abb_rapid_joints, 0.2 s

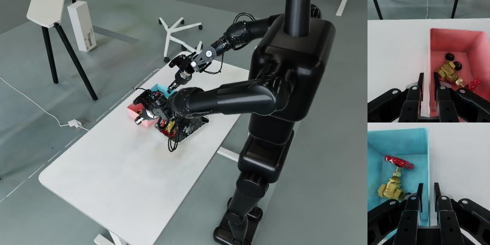R joints 71 6 -33 27 -28 9 -19, 553 -141 51, 57 3 -82, -6 -99 -8, 17. L joints -63 -6 17 -26 60 -5 10, 573 107 51, 69 -17 -71, -16 -98 9, 17. Camera -94 826 956, 36 -61 -70, -87 -49 -2
T_ROB_R: MoveAbsJ [70.7,6.5,-33.3,27.1,-27.5,8.6,-19.5], vmax, fine, tool0;
T_ROB_R: g_MoveTo 17.3;
T_ROB_L: MoveAbsJ [-63.4,-6.0,16.5,-25.7,60.1,-5.0,10.2], vmax, fine, tool0;
T_ROB_L: g_MoveTo 16.9;

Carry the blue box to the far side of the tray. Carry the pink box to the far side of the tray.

T_ROB_R: MoveAbsJ [77.2,-0.2,-32.4,43.0,-26.5,3.0,-24.2], vmax, fine, tool0;
T_ROB_R: g_MoveTo 19.9;
T_ROB_L: MoveAbsJ [-67.8,2.7,15.5,-43.8,59.2,-2.3,18.4], vmax, fine, tool0;
T_ROB_L: g_MoveTo 20.1;
